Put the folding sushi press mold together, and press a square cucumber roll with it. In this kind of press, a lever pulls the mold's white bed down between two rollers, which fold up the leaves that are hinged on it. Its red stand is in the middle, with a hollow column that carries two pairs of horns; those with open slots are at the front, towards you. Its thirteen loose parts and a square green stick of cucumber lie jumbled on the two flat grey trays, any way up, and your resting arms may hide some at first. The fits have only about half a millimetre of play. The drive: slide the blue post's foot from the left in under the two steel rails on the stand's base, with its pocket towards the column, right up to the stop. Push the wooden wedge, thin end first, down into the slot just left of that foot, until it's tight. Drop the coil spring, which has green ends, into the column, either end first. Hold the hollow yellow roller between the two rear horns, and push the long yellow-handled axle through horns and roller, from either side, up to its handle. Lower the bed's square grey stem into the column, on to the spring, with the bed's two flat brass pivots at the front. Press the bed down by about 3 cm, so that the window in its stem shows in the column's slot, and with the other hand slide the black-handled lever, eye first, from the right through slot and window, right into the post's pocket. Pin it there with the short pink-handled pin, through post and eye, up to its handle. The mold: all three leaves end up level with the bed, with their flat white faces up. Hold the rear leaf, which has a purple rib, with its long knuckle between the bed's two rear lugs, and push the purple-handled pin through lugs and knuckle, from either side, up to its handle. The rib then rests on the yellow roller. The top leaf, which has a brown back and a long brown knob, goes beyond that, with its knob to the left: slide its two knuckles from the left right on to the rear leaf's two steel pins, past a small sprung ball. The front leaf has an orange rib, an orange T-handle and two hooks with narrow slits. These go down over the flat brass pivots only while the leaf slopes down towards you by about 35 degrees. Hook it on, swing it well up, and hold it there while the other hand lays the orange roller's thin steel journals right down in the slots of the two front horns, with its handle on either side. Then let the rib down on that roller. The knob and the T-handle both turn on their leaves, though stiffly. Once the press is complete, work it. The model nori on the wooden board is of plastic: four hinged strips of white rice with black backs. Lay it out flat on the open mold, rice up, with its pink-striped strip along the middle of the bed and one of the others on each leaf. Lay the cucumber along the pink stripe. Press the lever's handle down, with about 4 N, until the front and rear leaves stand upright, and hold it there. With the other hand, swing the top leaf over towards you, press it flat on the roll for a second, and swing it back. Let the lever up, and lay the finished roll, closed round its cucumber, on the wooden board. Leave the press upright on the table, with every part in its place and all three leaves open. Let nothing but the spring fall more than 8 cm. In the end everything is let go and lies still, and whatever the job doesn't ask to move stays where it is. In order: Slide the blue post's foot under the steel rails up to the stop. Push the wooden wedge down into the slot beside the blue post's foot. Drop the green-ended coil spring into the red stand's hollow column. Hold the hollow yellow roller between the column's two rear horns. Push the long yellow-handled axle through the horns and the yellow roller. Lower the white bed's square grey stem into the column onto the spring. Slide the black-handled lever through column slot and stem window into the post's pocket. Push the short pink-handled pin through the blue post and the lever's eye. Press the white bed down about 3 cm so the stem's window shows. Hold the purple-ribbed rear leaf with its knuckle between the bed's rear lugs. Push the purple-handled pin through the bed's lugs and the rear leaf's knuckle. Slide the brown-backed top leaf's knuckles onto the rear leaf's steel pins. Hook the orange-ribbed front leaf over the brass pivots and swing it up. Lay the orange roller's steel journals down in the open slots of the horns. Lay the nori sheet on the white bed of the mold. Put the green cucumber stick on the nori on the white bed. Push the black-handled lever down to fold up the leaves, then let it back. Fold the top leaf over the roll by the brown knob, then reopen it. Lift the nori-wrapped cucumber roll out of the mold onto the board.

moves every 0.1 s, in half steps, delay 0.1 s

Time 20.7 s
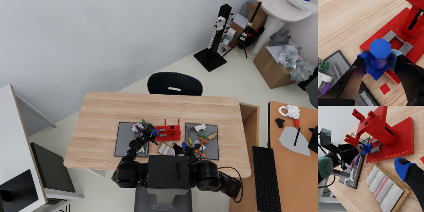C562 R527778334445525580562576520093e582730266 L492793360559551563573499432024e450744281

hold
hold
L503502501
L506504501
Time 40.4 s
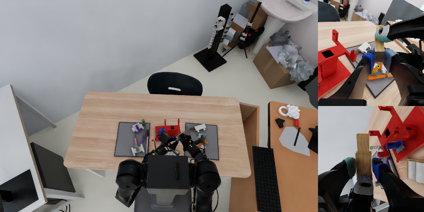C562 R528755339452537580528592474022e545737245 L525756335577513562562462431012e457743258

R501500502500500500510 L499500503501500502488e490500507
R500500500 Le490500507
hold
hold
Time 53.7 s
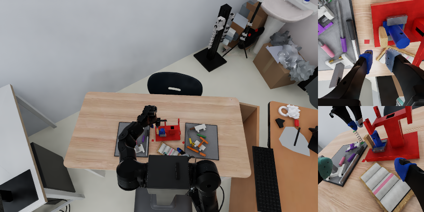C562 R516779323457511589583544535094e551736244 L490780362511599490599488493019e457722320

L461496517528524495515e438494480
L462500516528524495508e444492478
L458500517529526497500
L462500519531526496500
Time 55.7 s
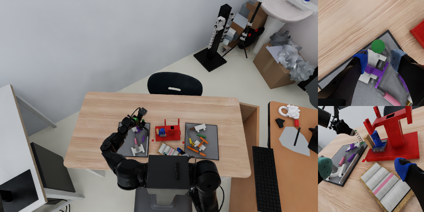C562 R516779323457511589583544535094e551736244 L469790375531587539578500438033e437724307

L496504498
L496502498
L496502498
L496502498
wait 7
L504516509
L507530517502500499500
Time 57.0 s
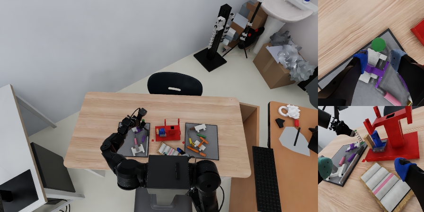C562 R516779323457511589583544535094e551736244 L468791375531587539578500438033e438724307

L509532516
L505526514
L503516515
L504510517
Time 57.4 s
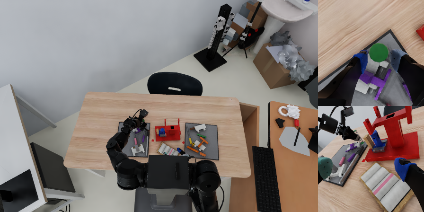C562 R516779323457511589583544535094e551736244 L470798376532587539578499438033e443727310

L501502512503500501467
L500496507502500499467
L499480506500500500481
L499466506500498500484
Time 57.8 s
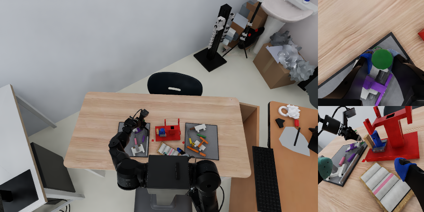C562 R516779323457511589583544535094e551736244 L471799377532587538578499437017e445727311

L500444510502498499484
L506428513503500498484
L506448513
L507476510
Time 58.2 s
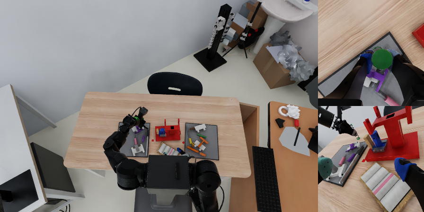C562 R516779323457511589583544535094e551736244 L470790377531587538578500438017e440724309

L503494505
L502494503
L501494504
L503494505
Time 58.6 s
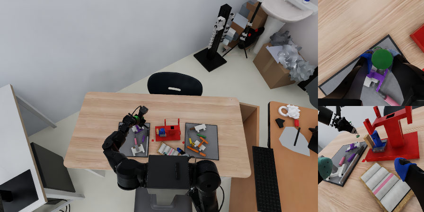C562 R516779323457511589583544535094e551736244 L470789377531587539578500437017e439724309

L501496504
L501496504
hold
hold
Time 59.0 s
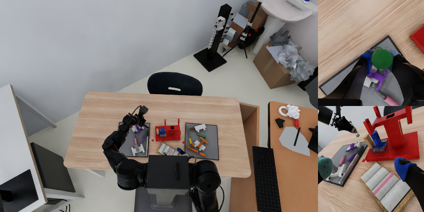C562 R516779323457511589583544535094e551736244 L470788378531587539578500437017e439723309

hold
hold
L521472478500502500490
L543446453498506501490
L565444453499510498490
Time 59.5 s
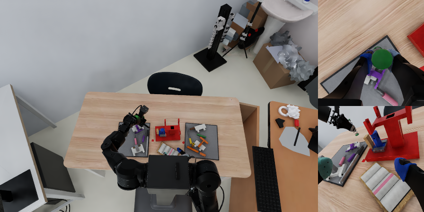C562 R516779323457511589583544535094e551736244 L472784376530587539578501438017e437723309

L567464457497508499490
L560470467
L563474472500506500490
L570476474500506500490
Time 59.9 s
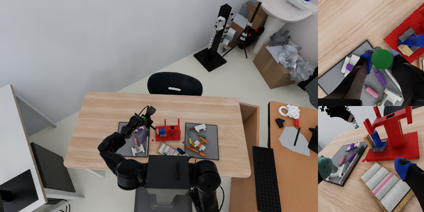C562 R516779323457511589583544535094e551736244 L484775369531587538577501436017e435722308

L574478476500508500490
L571476480500506500490
L571476483
L568480483501504502490
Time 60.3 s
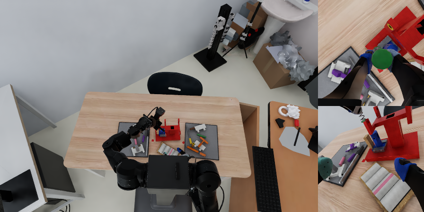C562 R516779323457511589583544535094e551736244 L498771365532588536575499434017e440723311

L567482481e542516515
L564484483500504500490e541516513
L559484487
L532494490
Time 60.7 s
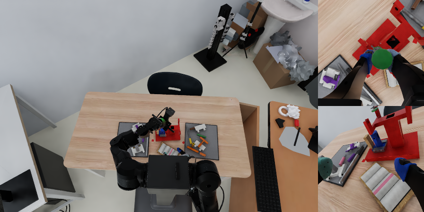C562 R516779323457511589583544535094e551736244 L511767362533587536574500432017e448725314

L525498495
L524504496
L527504494
L517504496
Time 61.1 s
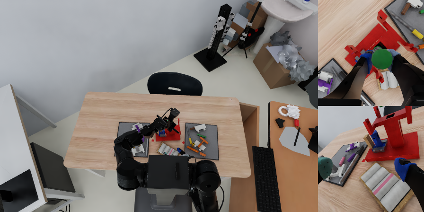C562 R516779323457511589583544535094e551736244 L517766360534587535573499432017e452726316

L506510498
L500516500
L499520498
L501520497501502502490
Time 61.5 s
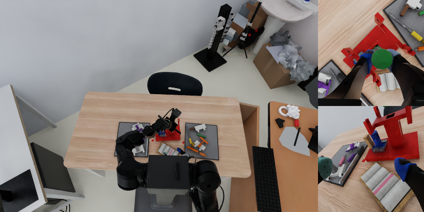C562 R516779323457511589583544535094e551736244 L519767361533587536574500433017e454727316

L500522493
L498520494
L498512494
L499508496
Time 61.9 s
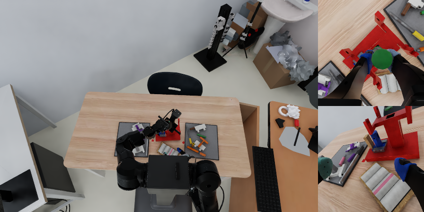C562 R516779323457511589583544535094e551736244 L519769361533587536573501432017e454727316

L499508496
L499508496
L499508496
L499506496
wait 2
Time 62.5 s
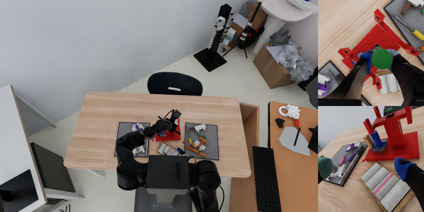C562 R516779323457511589583544535094e551736244 L519770360533587536573501432017e454727315

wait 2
L498506501
L497510502501498497490
L496514501
L496512501499500496490
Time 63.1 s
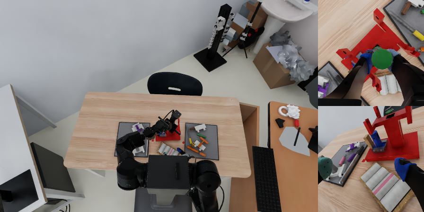C562 R516779323457511589583544535094e551736244 L519771360534587536573500432017e454728315

L495506503
L494504502
hold
hold
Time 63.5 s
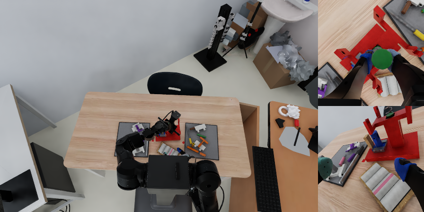C562 R516779323457511589583544535094e551736244 L519773360535586536573499432017e454729314

L497498502
L497498502
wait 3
L502502499
L505504497499500503490
L505504497
L503502498
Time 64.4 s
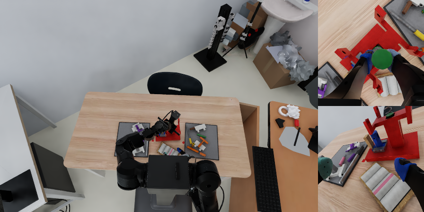C562 R516779323457511589583544535094e551736244 L519773360535586536573499432017e454729314

hold
hold
L500506500
L501510502
L501514502
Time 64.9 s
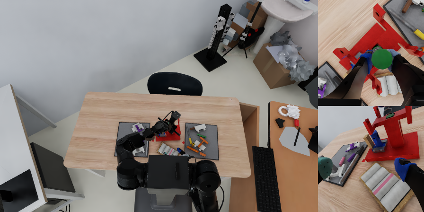C562 R516779323457511589583544535094e551736244 L519773360534587536573499432017e454729314

L502516499
L499516498
L502516499
L502516499
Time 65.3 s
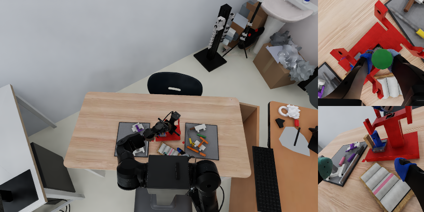C562 R516779323457511589583544535094e551736244 L519776360534587536574499432017e455730313

L500512500e505512489
L500504500e503510491
hold
hold
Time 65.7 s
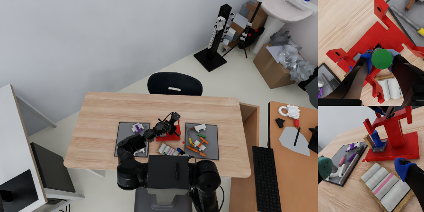C562 R516779323457511589583544535094e551736244 L519778360534587536573500432017e455731312

hold
L502500499500500500514
L500500500500500500512
L500500500500500500509
hold
